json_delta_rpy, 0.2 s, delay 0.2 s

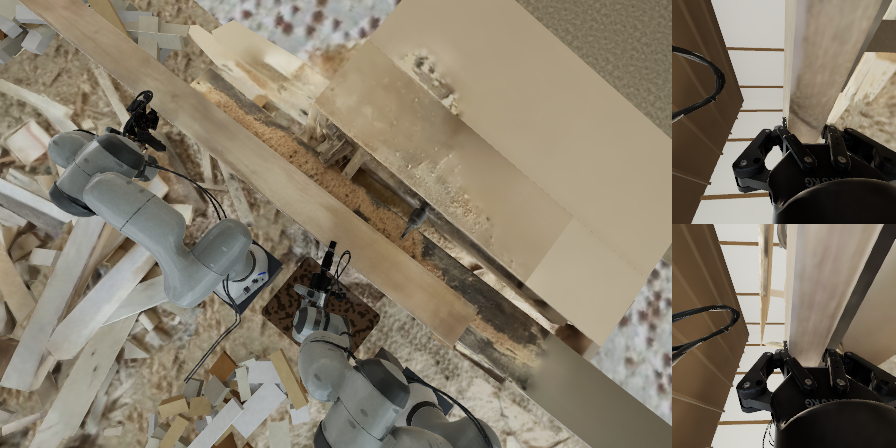R 247 184 28, 94 35 -3, -2 -1 -100, 53. L 242 1090 26, 93 35 -4, -4 -2 -100, 53. Camera 196 127 1094, 11 9 -99, 63 -78 0

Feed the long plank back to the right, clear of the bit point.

{"right": {"position": {"x": 0.1, "y": -3.8, "z": -0.2}, "grip": 0.15}, "left": {"position": {"x": 0.0, "y": -3.8, "z": -0.1}, "rotation": {"roll": -0.2, "pitch": 0.3, "yaw": -0.3}, "grip": 0.14}}
